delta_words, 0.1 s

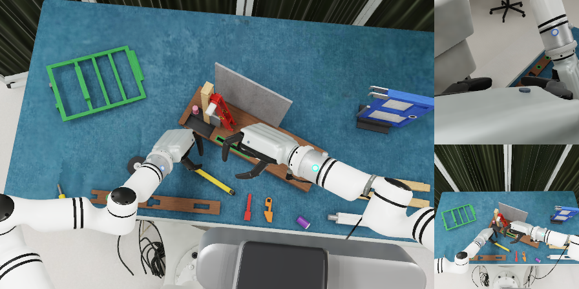R 31 838 131, -67 52 -53, -59 6 81, 34, tips -9 74 133, -8 130 139, -15 90 84, -33 89 79, -52 94 76. L -42 1021 179, 56 76 -32, 10 32 94, 24, tips -7 69 135, -5 117 141, 6 84 87, 23 85 82, 42 91 79. Camera 1118, 0 98 21, 100 0 0

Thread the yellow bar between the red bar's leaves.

R right 0 close 4t500500500r500500500 L right 3 down 15 near 12 tipaway 6 cw 7 tipleft 3 open 7t500500500i500500500
